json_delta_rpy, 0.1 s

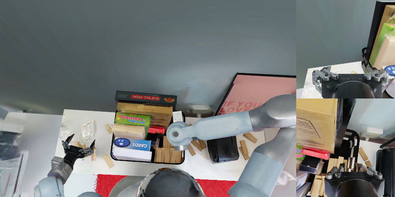R 344 -115 166, 25 -13 -96, 9 -98 16, 33. L 305 339 221, 80 -21 -56, -24 -97 1, 104. Camera 73 39 1284, 37 1 -93, 1 -100 0

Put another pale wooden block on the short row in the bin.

{"right": {"position": {"x": 7.2, "y": -19.9, "z": 0.9}, "rotation": {"roll": 1.0, "pitch": 0.4, "yaw": 4.0}, "grip": 0.38}}
